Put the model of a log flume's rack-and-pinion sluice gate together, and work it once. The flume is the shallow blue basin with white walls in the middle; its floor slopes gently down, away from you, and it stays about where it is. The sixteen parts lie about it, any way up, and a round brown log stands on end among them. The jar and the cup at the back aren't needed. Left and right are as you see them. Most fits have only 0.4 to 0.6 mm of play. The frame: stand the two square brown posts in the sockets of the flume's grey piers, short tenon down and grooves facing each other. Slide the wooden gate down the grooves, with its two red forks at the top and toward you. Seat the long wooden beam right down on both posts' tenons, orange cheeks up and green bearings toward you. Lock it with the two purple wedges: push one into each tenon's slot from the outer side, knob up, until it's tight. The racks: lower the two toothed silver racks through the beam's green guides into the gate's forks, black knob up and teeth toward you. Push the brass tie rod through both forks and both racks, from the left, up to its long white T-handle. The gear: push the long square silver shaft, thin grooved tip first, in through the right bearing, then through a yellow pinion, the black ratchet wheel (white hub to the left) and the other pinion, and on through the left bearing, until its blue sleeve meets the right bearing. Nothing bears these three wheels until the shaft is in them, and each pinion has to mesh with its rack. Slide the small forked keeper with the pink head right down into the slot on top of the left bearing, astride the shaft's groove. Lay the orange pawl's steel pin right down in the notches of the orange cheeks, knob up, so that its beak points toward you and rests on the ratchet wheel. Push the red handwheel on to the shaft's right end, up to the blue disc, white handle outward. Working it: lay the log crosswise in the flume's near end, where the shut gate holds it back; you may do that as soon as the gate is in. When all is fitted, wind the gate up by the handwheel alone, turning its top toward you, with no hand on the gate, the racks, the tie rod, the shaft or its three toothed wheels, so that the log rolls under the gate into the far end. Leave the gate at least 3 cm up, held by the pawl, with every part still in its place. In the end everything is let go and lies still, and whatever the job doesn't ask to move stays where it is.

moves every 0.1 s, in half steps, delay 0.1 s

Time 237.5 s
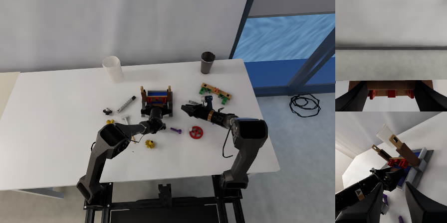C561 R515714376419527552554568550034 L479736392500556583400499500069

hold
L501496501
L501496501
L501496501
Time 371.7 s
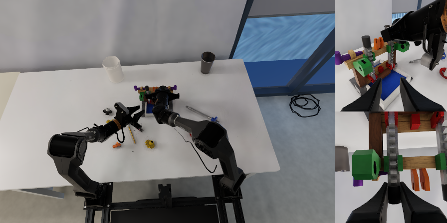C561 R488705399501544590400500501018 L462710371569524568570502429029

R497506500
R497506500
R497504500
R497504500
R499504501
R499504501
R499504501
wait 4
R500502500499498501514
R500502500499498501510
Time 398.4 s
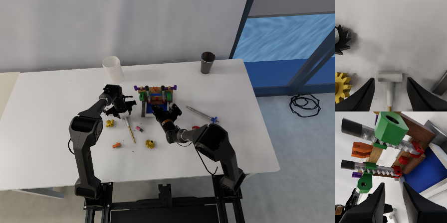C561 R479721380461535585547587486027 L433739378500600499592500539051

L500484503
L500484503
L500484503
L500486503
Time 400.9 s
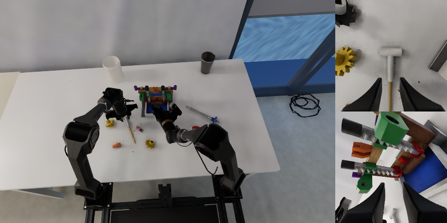C561 R479721380461535585547587486027 L437732369500600500592500539028

L501504499
hold
L500520500499502501500
L500536500
L501550501
L501554501
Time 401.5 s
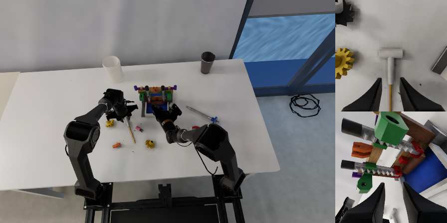C561 R479721380461535585547587486027 L437736369500600500592500539028

L501548501
L501540501
L501524501
L501510501
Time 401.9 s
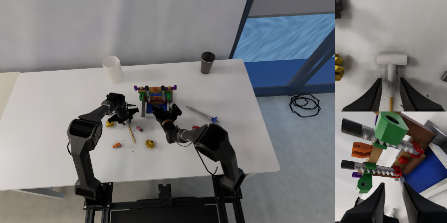C561 R479721380461535585547587486027 L437744369499600500592501539028

hold
hold
hold
hold
L500502500500502500472
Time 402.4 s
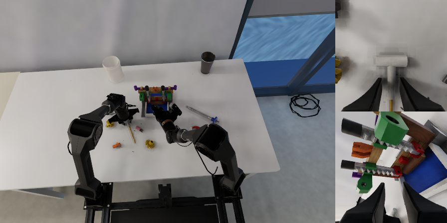C561 R479721380461535585547587486027 L437744369499600500592501539028

L500502500500502500472
L500500500500502500486
L500500500500500500489
L500502500500500500489
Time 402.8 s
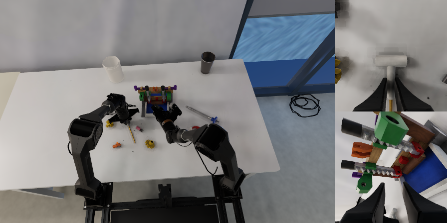C561 R479721380461535585547587486027 L437744369499600500592501539011

L500500500500500500489
L499476499
L499452499
L499438499
L499428501
L498444504
L500462503
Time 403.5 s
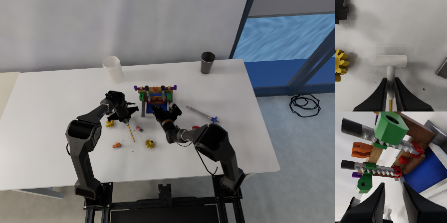C561 R479721380461535585547587486027 L437737369499600499592501539011

L500476503
L500480503
L500480503
L500480506
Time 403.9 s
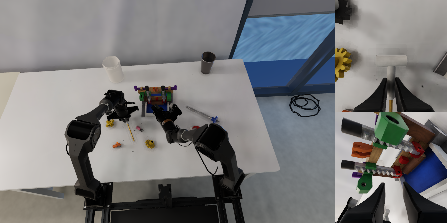C561 R479721380461535585547587486027 L437736369499600499592501539011

L501482504
L500488503
L499494501
L499500499
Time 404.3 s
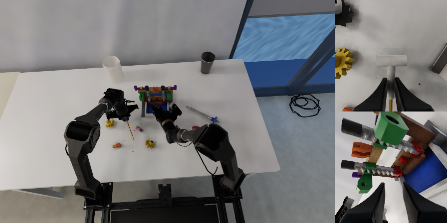C561 R479721380461535585547587486027 L437734369500600500592500539012

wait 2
L492474500501494499490
L485448498504490499490
L445448490504464499490
L412462485503442500490
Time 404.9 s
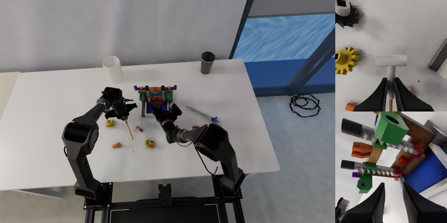C561 R479721380461535585547587486027 L434728369500600503590499543011

L387486475500424500490
L380504462496418498490
L385512452496416498490
L391514450499418499490
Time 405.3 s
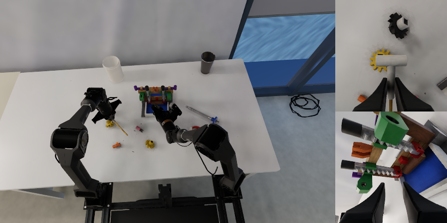C561 R479721380461535585547587486027 L418725365499600502568499573012

L400514447500418497490
L403516445501418499490
L410518438501416499490
L416520436501416499490
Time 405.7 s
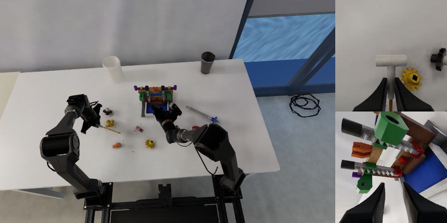C561 R479721380461535585547587486027 L400727356498600500529500596012

L423522429501416499490
L428524428501418499490
L434528422501418499490
L440530420501418499490
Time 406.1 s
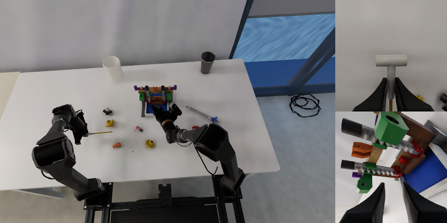C561 R479721380461535585547587486027 L386730342498600499478500598012

L451544423501422499490
L459558427501424499490
L477564453501450499490
L490562477501472499490
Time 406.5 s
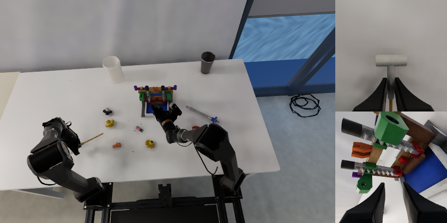C561 R479721380461535585547587486027 L379735331498600499446500584012

L499544493501490499490
L503530497499494499490
L504518496497494497490
L506516495497494497490
